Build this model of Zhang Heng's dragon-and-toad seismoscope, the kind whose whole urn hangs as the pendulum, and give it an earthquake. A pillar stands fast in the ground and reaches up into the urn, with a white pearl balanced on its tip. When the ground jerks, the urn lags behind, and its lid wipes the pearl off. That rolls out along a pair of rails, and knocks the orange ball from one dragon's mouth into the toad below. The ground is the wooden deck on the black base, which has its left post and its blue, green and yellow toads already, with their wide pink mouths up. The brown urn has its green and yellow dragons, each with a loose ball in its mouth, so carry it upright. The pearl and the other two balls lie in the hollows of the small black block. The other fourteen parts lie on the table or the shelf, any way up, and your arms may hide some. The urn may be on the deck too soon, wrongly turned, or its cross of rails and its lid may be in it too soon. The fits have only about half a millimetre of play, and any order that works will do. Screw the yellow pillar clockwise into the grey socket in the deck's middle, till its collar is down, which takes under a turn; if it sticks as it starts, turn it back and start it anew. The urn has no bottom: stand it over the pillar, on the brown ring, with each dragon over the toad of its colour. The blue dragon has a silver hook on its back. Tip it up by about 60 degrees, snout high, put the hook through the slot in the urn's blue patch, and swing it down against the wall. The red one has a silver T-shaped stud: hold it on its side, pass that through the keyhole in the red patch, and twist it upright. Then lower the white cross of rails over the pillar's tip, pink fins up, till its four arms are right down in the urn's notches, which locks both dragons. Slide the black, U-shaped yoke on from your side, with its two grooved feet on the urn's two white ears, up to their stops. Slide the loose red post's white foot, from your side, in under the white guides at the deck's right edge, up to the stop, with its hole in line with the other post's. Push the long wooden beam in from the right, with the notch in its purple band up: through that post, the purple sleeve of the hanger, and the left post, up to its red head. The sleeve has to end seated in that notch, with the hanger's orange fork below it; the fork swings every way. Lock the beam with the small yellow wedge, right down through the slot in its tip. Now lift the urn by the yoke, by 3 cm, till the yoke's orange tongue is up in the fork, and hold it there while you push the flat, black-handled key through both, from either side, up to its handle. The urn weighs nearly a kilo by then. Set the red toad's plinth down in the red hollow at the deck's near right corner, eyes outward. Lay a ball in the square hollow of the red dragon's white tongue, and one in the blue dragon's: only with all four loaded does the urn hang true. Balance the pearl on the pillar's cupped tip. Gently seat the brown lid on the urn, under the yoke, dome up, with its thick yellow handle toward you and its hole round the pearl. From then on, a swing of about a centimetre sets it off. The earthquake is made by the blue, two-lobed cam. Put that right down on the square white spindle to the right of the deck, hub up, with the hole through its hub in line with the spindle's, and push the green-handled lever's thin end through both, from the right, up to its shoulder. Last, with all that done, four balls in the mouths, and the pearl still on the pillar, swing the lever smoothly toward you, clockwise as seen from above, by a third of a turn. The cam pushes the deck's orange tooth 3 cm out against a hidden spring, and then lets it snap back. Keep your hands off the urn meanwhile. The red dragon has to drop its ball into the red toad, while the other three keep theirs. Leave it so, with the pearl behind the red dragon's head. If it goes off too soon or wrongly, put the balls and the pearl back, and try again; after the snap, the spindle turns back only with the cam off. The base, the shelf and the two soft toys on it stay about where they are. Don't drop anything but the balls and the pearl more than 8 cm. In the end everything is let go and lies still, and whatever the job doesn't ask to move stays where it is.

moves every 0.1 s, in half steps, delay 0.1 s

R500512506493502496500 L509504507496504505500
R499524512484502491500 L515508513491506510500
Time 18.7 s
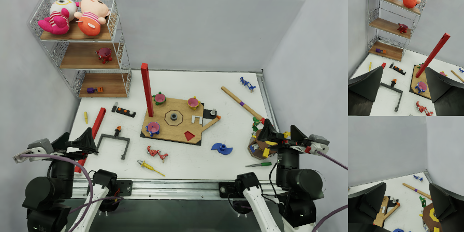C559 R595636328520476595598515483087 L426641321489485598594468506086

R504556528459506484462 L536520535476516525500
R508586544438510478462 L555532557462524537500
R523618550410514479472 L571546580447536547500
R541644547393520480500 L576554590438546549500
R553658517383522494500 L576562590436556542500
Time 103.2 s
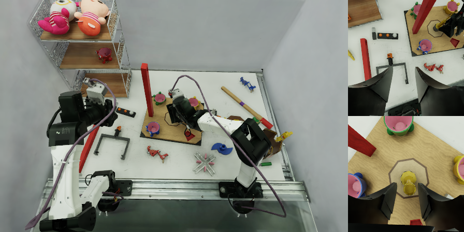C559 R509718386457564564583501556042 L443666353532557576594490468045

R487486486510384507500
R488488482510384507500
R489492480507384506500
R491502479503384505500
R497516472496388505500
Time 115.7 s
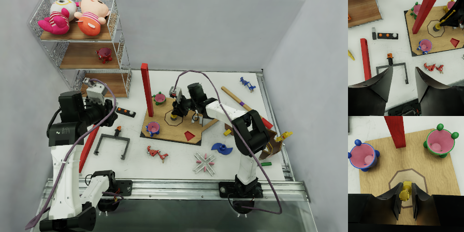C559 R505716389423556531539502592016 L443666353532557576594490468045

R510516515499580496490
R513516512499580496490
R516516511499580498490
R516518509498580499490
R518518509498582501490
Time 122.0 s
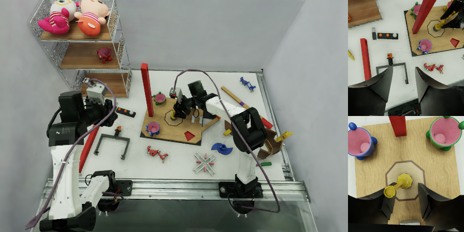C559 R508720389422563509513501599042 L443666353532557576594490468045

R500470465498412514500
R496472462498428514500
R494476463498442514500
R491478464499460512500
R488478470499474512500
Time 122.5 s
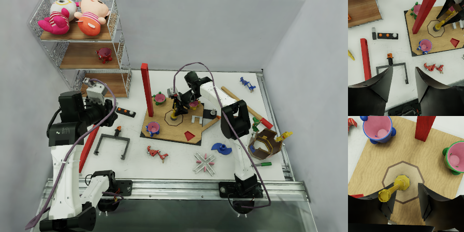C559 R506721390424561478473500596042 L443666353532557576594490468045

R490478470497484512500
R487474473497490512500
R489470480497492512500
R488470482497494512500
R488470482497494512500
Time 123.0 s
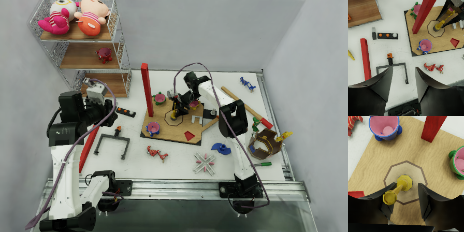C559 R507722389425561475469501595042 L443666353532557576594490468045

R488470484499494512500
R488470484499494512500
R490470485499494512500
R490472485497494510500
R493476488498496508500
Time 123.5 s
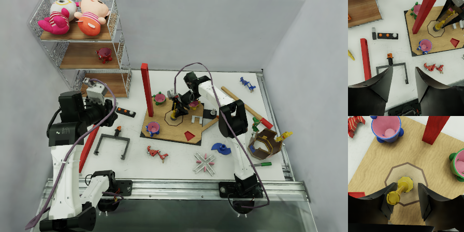C559 R506721387424559473468502595042 L443666353532557576594490468045

R496478493
R497484497
R498488499
R499488502
R499490502
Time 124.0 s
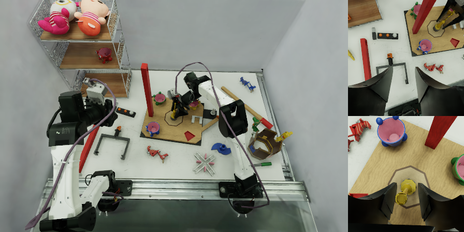C559 R506719386423556471467502594042 L443666353532557576594490468045

R499490502
R499490504
R499490502
R499492502
R499494502
hold
R501504502
R502506501
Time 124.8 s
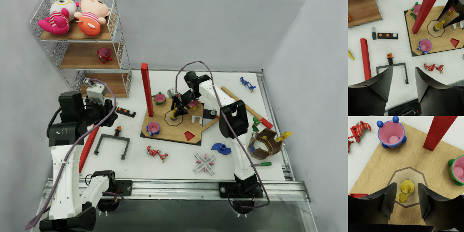C559 R505717387422556472467500594042 L443666353532557576594490468045

R502506501
R502506501
R502506501
R502506501
R502506501
R502506501
R502506501501500498460
R502506501501500498460
R502506501501500498471
R502506501501500498484
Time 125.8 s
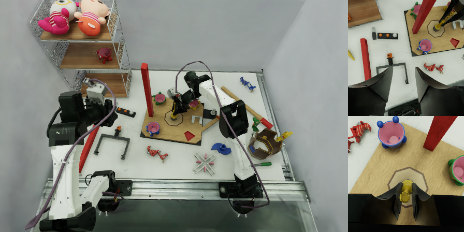C559 R505717386422556472467501594016 L443666353532557576594490468045

R502506501501500498484
R502506501501500498484
R502506501
R502506501
R499506504
R498504506502502499490
R497504512502510499490
R495504519504518499490
R493504525504532499490
R491504531507544498490
R493504531507558498490
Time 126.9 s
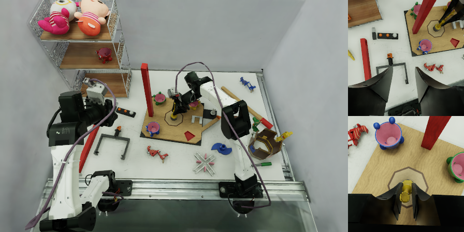C559 R505717387420556480476501597016 L443666353532557576594490468045

R496504530504568499490
R498504531502576499490
R500504531498580499490
R502504530496582501490
R506504529495584503490
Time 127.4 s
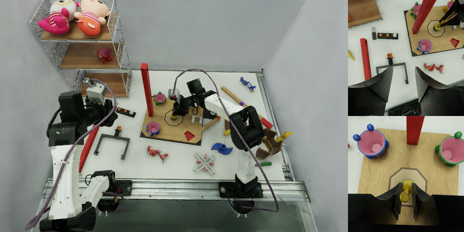C559 R505717387419558512514498599016 L443666353532557576594490468045

R507506527495584503490
R509506526495586503490
R512508524495586503490
R514508523497586503490
R517510519497586503490
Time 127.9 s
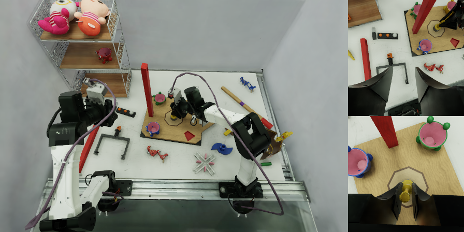C559 R505718389433559545555499583016 L443666353532557576594490468045

R520510518496584505490
R520512516497584503490
R523514513499584504490
R524516509499584504490
R525516507497584503490
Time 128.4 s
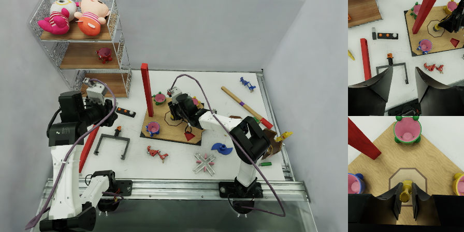C559 R506718390458558570586499552016 L443666353532557576594490468045

R524518505497584503490
R524520503496584501490
R525520501496586501490
R528522497496588501490
R523520498500582500490
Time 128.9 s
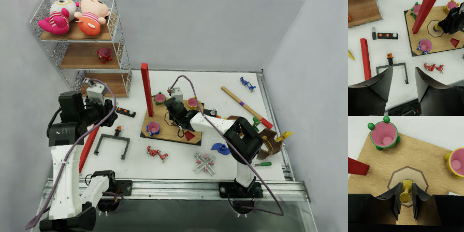C559 R508718390491559580599500512017 L443666353532557576594490468045

R519518497502576501490
R515516498504562501490
R510514501506550500490
R506514500506534500490
R504512501506524500490
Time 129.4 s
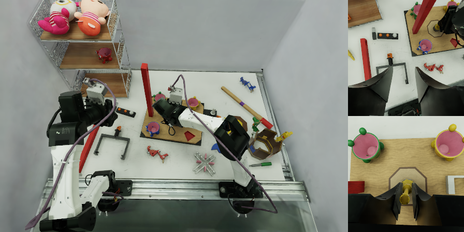C559 R509718390516559579598500480017 L443666353532557576594490468045

R501512502506516500490
R501512502504512499490
R501512502504510499526
R501512502504508501526
R501512502502508499524
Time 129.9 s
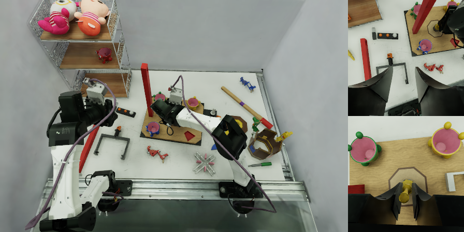C559 R509718389519559579597501476040 L443666353532557576594490468045

R503512505502506499500
R505510505503506497500
R505504505
R503496505
R501494504
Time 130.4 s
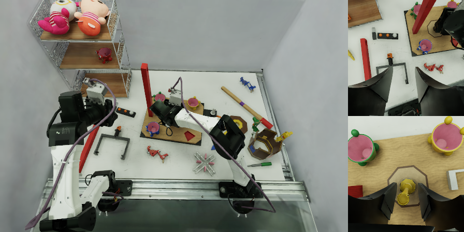C559 R509720390522558578596500473042 L443666353532557576594490468045

R499494504
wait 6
R502500494
R501496490
R497486472498498499500
R494478457
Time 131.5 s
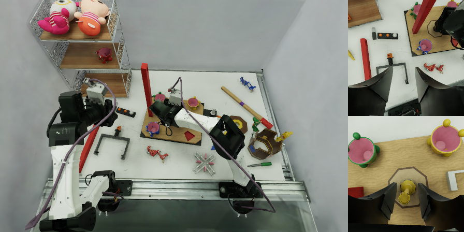C559 R508719389522558579596500473042 L443666353532557576594490468045

R504468443491492493500
R514456435488486490500
R556450449480484482492
R592450461474482476492
R628462472461480468494
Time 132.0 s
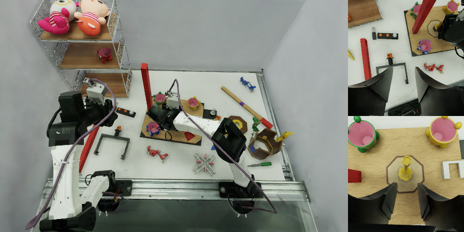C559 R510715380521561577598491481035 L443666353532557576594490468045

R655474479453480462500
R677480475443478459500
R683480464439474460500
R678476444433468465500
R672474434432466468500
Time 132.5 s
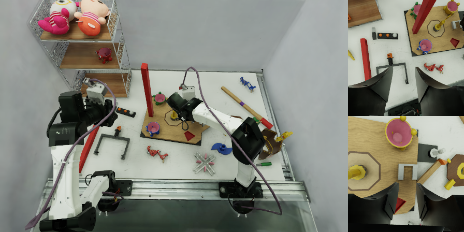C559 R540710380532573560593465494034 L443666353532557576594490468045

R670474427428460476500
R669480425426458481500
R665482422424452489500
R662484419426448496500
R651486407427442507500
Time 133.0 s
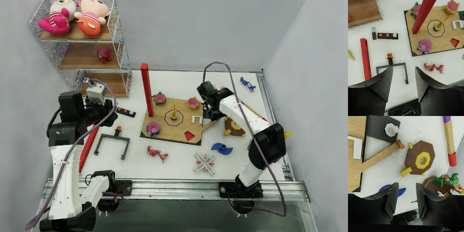C559 R574704372535587535586456525034 L443666353532557576594490468045

R643486399431438518500
R628486386436430530500
R615486381443426540500
R593492370455420550500
R575498367467418559500
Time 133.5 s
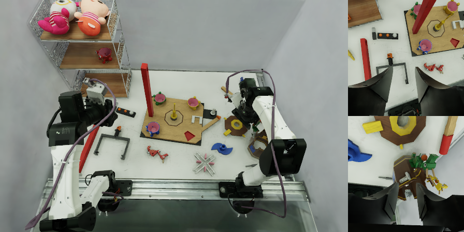C559 R605699356520598510577478559034 L443666353532557576594490468045

R547508370485416567500
R526512378501418571500
R502518399518428569500
R486518417530440564500
R472518446531456552500
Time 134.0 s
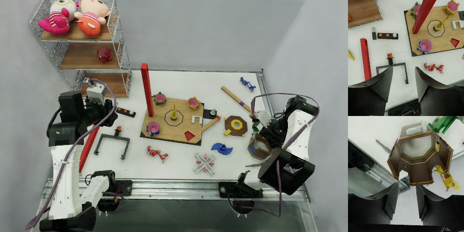C559 R621700333487599507557502582034 L443666353532557576594490468045

R466514467530470542500
R460508489523478529500
R457504498518486524500
R458502501513492520500
R461500499511498520500
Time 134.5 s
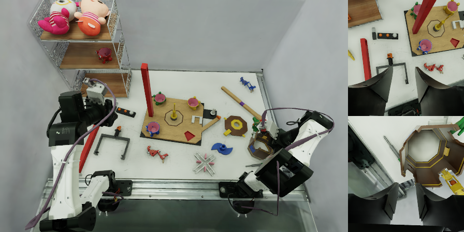C559 R621701329476596513545500589034 L443666353532557576594490468045

R461502497509500519500
R463502498509502519500
R465500498508502517500
R475498501507502512500
R484498504504502509500
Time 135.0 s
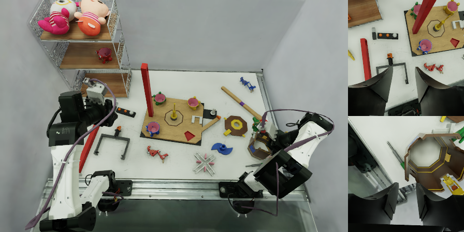C559 R617702328470594515545500589034 L443666353532557576594490468045

R493500504503502505500
hold
hold
hold
R504502499
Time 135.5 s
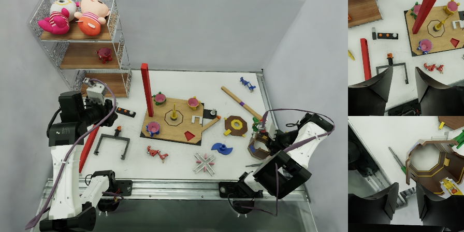C559 R616701329467593517545499589034 L443666353532557576594490468045

R504502499
R504502499
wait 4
R503506503
R504510507
R499524510501500496500
R492536514
R486548513
R481548517
R485540517504500495500
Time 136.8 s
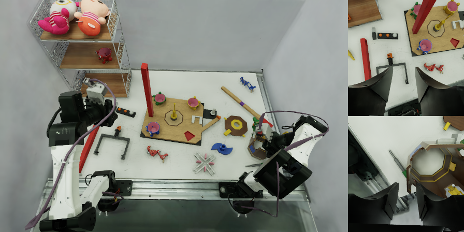C559 R613709329466593515546503589034 L443666353532557576594490468045

R487534517504500495500
R494520515504500495500
R494512513504500495500
R499502512505500495500
R499498510505500495500
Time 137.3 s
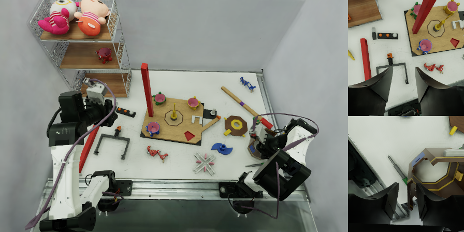C559 R612715329467593515546503589034 L443666353532557576594490468045

R500496508
R498494508
R498494506
R496494505
R496494505
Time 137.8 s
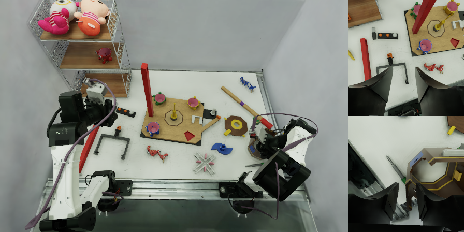C559 R612715330468593516546501589034 L443666353532557576594490468045

R497496503
hold
hold
hold
R499500502500500500465
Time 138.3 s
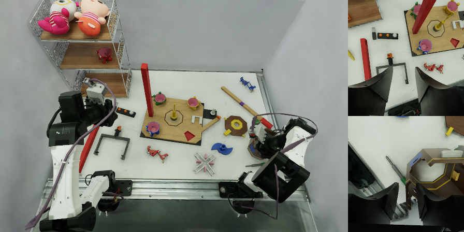C559 R611714330468593516546500589034 L443666353532557576594490468045

R499500502500500500465
R499500502499500502477
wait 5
R500498500
R499494498
R495480496497500503496
R493468494
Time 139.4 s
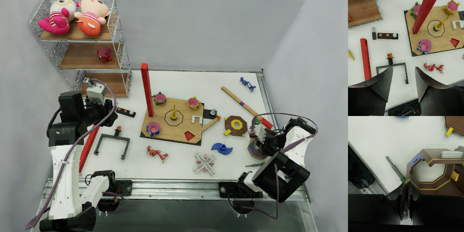C559 R611714330468593516546500589004 L443666353532557576594490468045

R493444494
R495424495
R503422505505498495496
R511430513510498493496
R509456511510498493496
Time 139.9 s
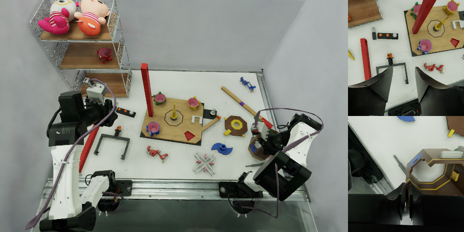C559 R611705329465593513546505588004 L443666353532557576594490468045

R506470508508498494496
R505478505508498494496
R508480508508498494496
R511480511510498493496
R511480513511498491496
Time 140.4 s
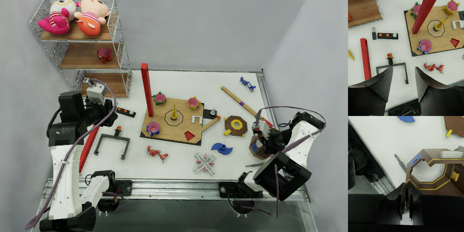C559 R610704329464593512546506588004 L443666353532557576594490468045

R511482513511498491496
R507486510508498492496
R505490505507498496496
R503494503505498495496
R503496503
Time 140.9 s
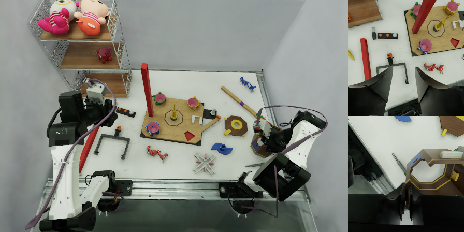C559 R611702330467593515546502589004 L443666353532557576594490468045

hold
hold
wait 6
R495498505
R490494506499502502496
R471478515
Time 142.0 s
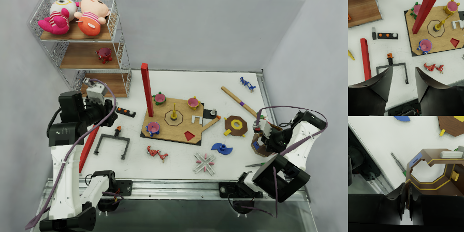C559 R611701330468593516545501589004 L443666353532557576594490468045

R454464522
R432448535502498501496
R417440537504498501496
R414444538504498501496
R416450539503500503496
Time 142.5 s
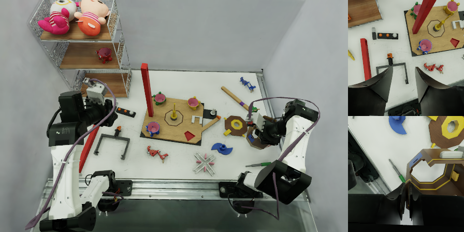C559 R600693338470594517538496593004 L443666353532557576594490468045

R439466531
R442474536499506502496
R442478542500504500496
R446484543
R445482549503502497496
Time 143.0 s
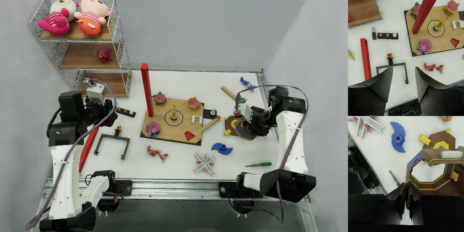C559 R586686344467593516532495595004 L443666353532557576594490468045

R444482553505504495496
R450484552508502494496
R442482552510502494496
R440482552512504495496
R445484547512504495496
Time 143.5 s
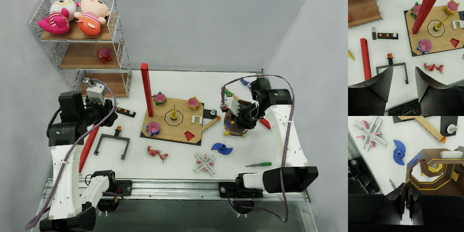C559 R574682349466593515528495596004 L443666353532557576594490468045

R437482547514504496496
R435482546513504497496
R440484543514506496496
R432482541515504498496
R429480538516506500496
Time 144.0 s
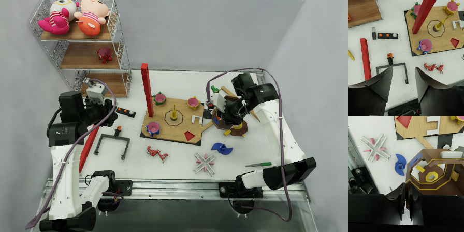C559 R559679352463592515523493597004 L443666353532557576594490468045

R436482536516506500496
R428480534516506502496
R424480533518506503496
R431480532516506502496
R423478528517504505496
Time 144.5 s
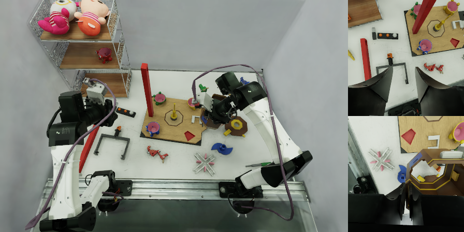C559 R545676350460591514519493598004 L443666353532557576594490468045

R421476523517506507496
R427480523519506505496
R420480519519504507496
R415478520518504509496
R426480525519506507496
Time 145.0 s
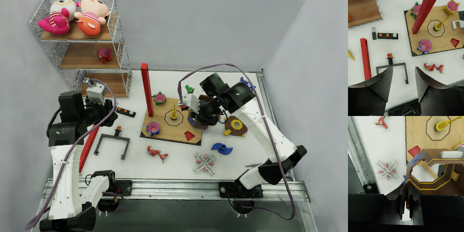C559 R532674347457589513515493599004 L443666353532557576594490468045

R426480535519506507496
R427484544519506507496
R433484560519506505496
R438488572519506505496
R446490582520508504496
